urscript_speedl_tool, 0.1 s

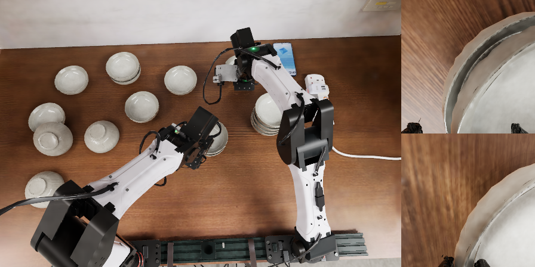R 134 744 484, 2 94 34, 2 -34 94, 10. L -10 718 222, 18 95 26, 50 -31 81, 49. Camera 793, -1 93 36, 100 1 0

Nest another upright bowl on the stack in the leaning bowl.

speedl(in_tool([0.000, 0.000, 0.000, 0.00, 0.00, 0.00]), a=5) # right
rq_move(255) # right
speedl(in_tool([0.000, 0.000, 0.000, 0.00, 0.00, 0.00]), a=5) # left
rq_move(114) # left
